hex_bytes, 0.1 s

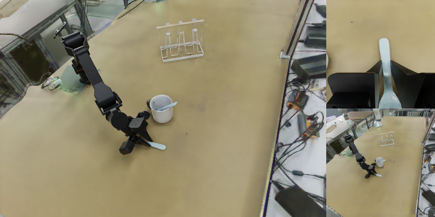R -135 749 473, 64 73 -23, -35 1 -94, 13. Camera 766, -8 76 65, 99 10 0

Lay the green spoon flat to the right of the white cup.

7FD7FE8058057FE7F9956
